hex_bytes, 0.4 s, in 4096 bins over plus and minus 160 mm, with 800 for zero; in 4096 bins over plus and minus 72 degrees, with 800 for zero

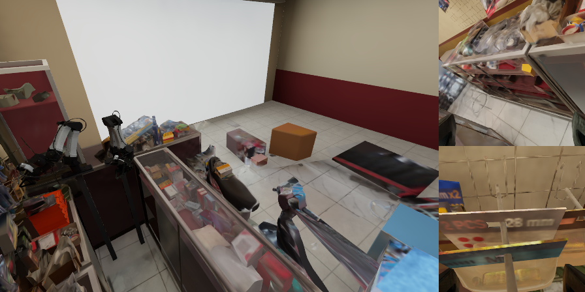R -1262 860 1025, -76 42 -50, -55 0 84, 77. L -693 896 1143, -7 25 -97, -77 60 21, 89. Camera 1142, 0 50 87, 100 0 0

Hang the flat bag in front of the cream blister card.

7FD8097FC80080080037680080080080080080016A
